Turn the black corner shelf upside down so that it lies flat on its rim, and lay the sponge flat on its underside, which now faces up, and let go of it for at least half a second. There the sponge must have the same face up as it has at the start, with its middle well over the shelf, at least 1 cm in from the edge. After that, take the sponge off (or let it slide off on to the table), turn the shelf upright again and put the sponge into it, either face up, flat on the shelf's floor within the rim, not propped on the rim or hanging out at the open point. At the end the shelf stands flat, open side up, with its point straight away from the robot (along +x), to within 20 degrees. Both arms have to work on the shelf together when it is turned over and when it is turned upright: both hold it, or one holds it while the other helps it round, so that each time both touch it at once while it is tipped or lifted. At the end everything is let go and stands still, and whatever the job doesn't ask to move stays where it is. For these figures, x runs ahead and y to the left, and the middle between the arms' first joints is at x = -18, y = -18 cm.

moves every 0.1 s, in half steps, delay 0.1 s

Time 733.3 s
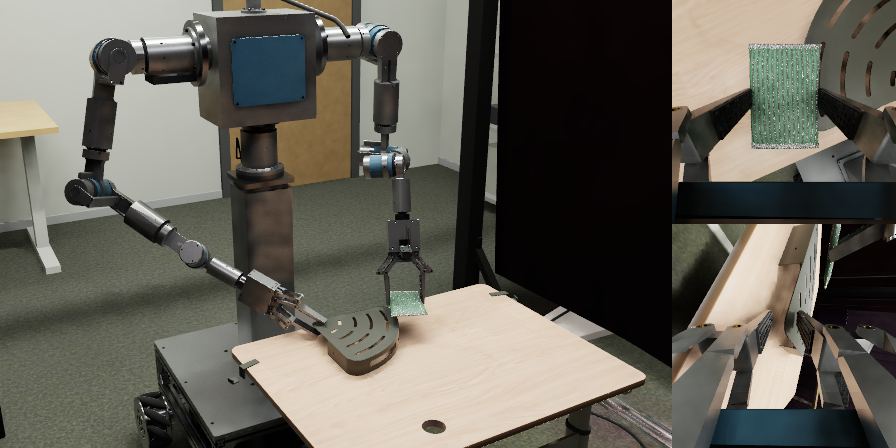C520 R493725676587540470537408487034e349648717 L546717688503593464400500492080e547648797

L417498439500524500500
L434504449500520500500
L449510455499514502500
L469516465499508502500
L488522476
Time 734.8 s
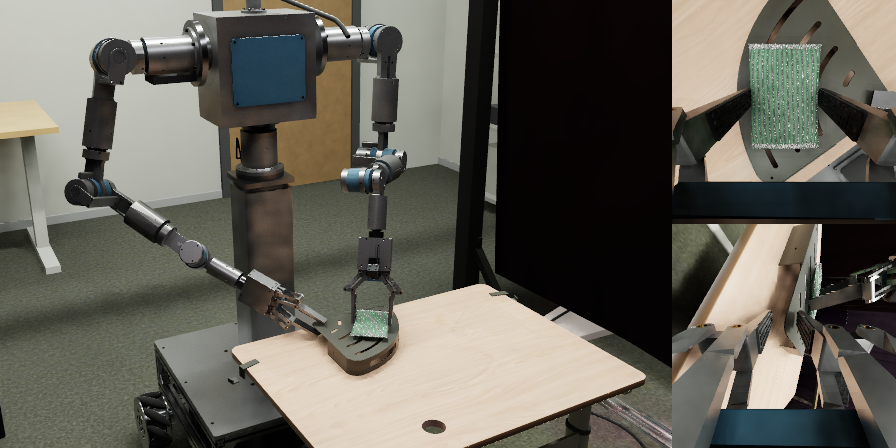C520 R493725676587540470537408487034e349648717 L523722669494593464401500514087e544645778

L504468522
L505460532
L505456537
L503468524
L501484514
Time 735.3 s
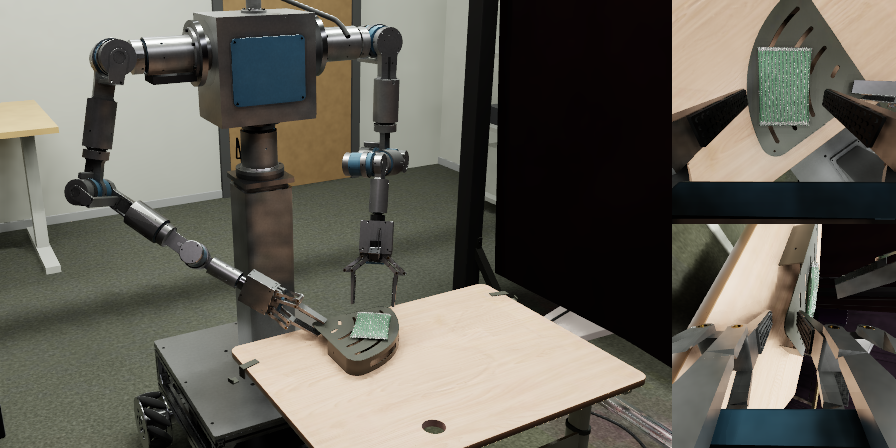C520 R493725676587540470537408487034e349648717 L524712675494593463401499515093e546646782

L499504497
L499520486
L499518486
L498512490
L498506495
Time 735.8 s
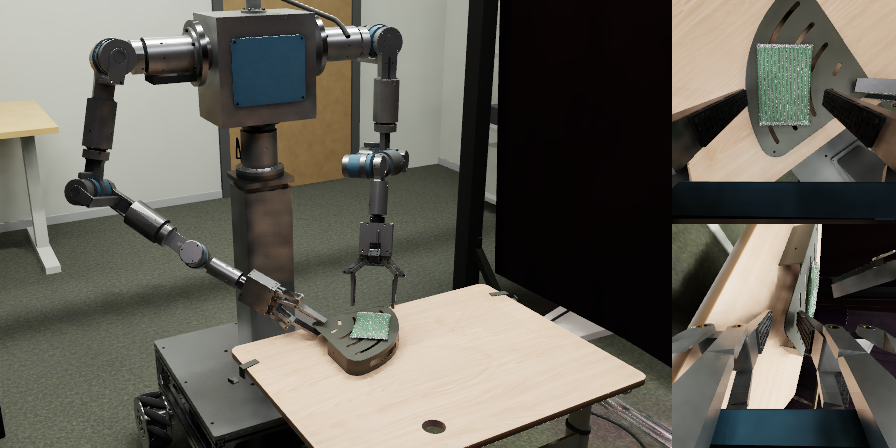C520 R493725676587540470537408487034e349648717 L524715675494593464401500515093e546646782

hold
hold
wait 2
R501498498 L501512498
R502494496500498500500 L499524497501502498500
R503492495 L498526490
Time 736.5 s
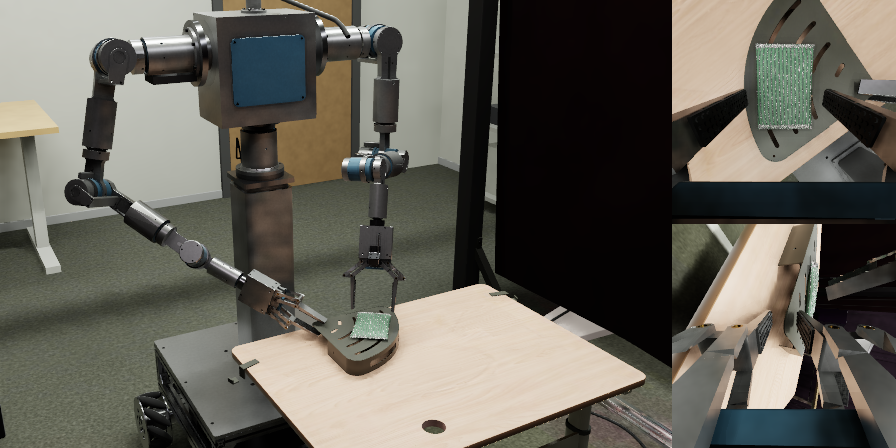C520 R493725676587539470537408487034e349648717 L524716674494593464401500515093e545646782

R502492492500496500500 L498524483
R502492496 L497520485
R502494496 L499516488
R502496496 L499514488
L497512489
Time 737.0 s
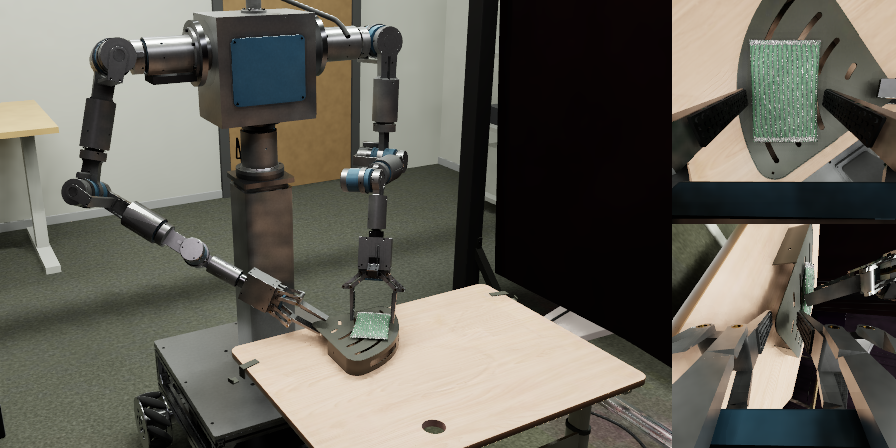C520 R494723675588539473538408489034e347648712 L524723671495593464401500515093e545645779

L498510492
L499508493e513496493
L500504496e514496496
hold
hold
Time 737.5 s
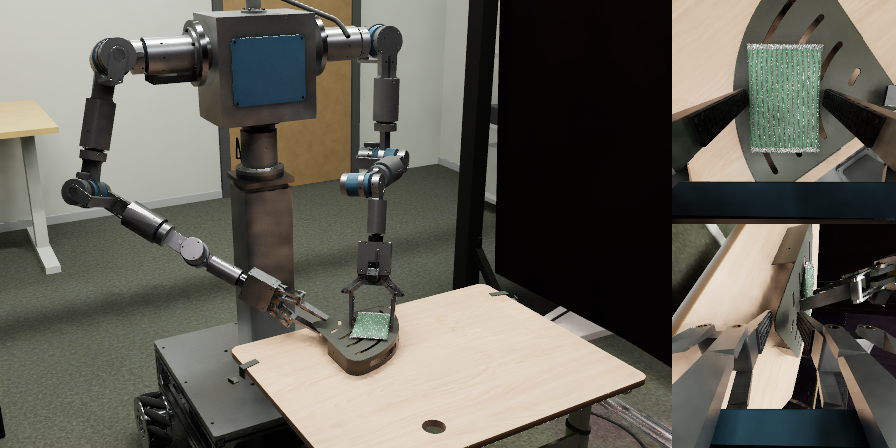C520 R494723675588539473538408489034e347648711 L523725669495593464401500515093e545644777

hold
L500496500500500500481
L500492500500500500481
L500486500500500500487
L500482500500500500494
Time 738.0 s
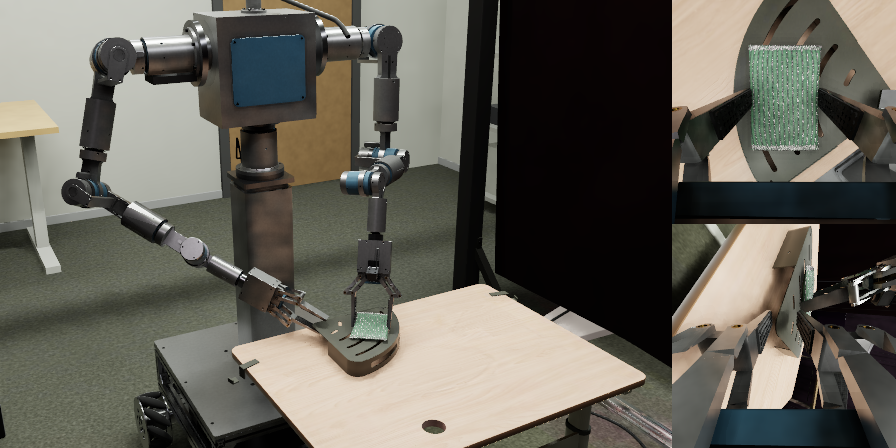C520 R494723675588539473538408489034e347648711 L523723668494593464401500515080e546644777

L516470500500502500494
L532462499500502500494
L567478493498506499504
L598496491500510500500
L616502492500510500500
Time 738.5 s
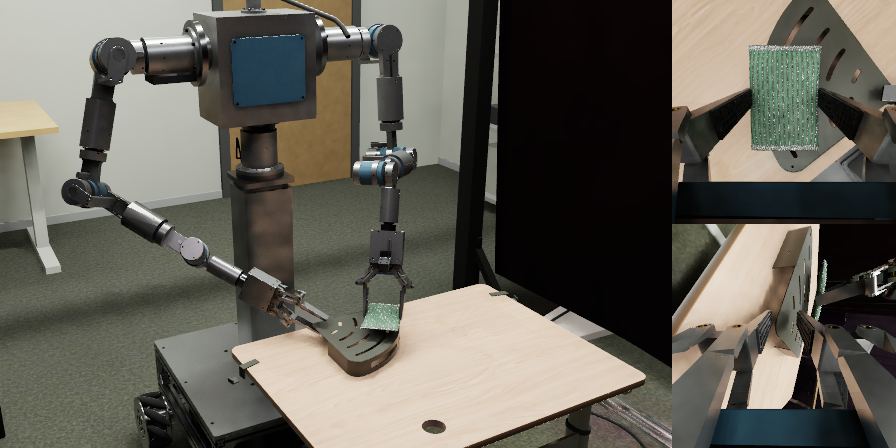C520 R494723675588539473538408489034e347648711 L530717668493593464402500519080e551643777

L618506491500510500500
L608518492500510500500
L599524489500508500500
L566540492
L534552496500502500500
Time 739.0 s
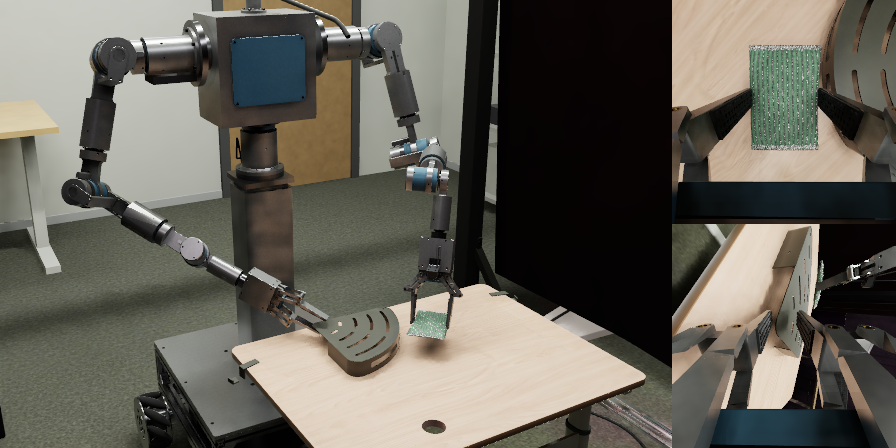C520 R494723675588539473538408489034e347648711 L561722666490593465404501529080e568635775

L512546499
L503536499
L500522500
L498510499
L500504500
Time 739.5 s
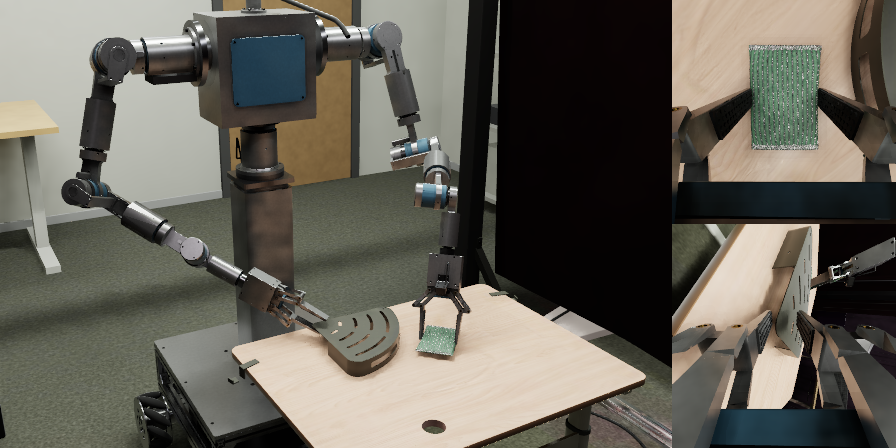C520 R494723675588539473538408489034e347648711 L564732666490593465404501530080e569635774

hold
hold
hold
R505484498500498500467 L500500500500500500515
R509470496500498500467 L500500500500500500515
R515450492498500499480 L500500500500500500511
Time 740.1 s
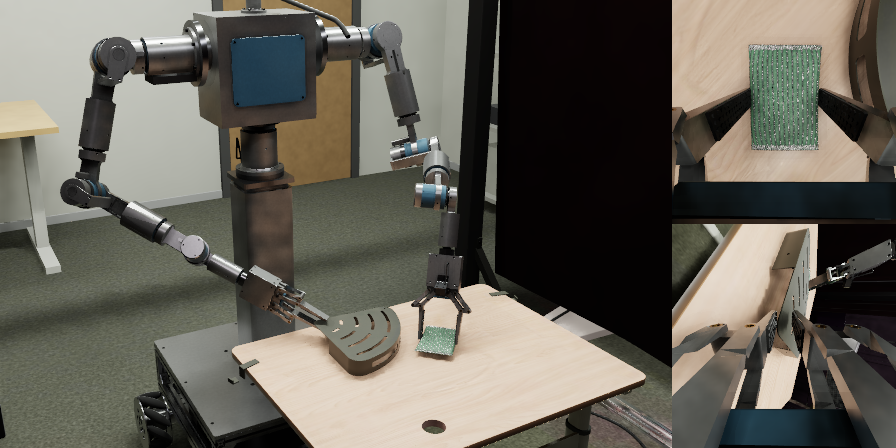C520 R495720675588539473537408489015e347647708 L564732665490593465405501530087e568635774

R523434492498500499491
R523420487511508501493
R522408480521514502495
R503416481535522503500
R487426486546530502500 L500498500
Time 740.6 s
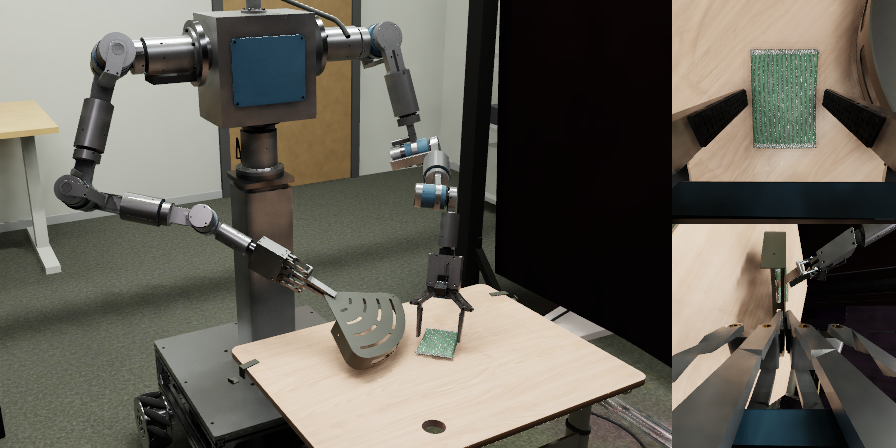C520 R500702672586542472537409480002e345645696 L564732665490593465405501530093e568635774

R482430488548532503500e510506515 L498474499
R482434488547532505500e525510520 L497452501496502498500
R481444485549532506499 L486434504482512491500
R482454488548532503499 L471422507472522485500
R482460488546532502499 L464434512465526481500
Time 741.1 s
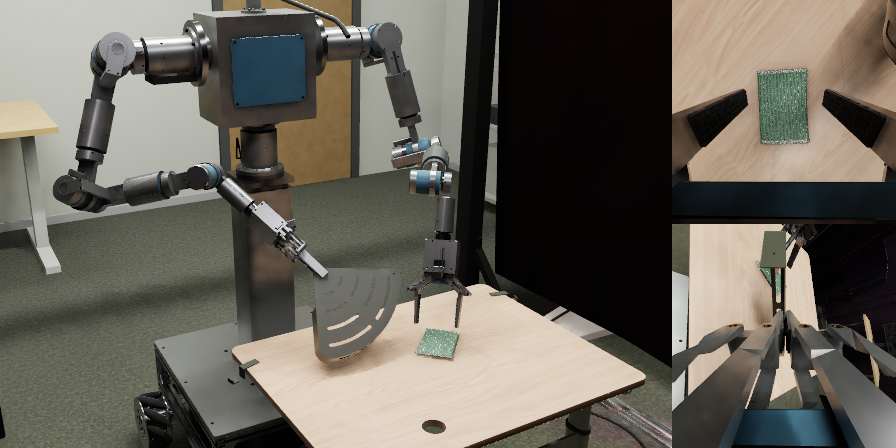C520 R494684667573561470525435428002e351646696 L562720665491590457407508535093e570636782

R483466489547530505499 L462446511461528479500
R482478488547530505499 L458450511460530481500
R483480489548532503499 L460456515461530479500
R483488489546530504499 L458454514459530478500
R486490488544528503499 L456454515459530478500
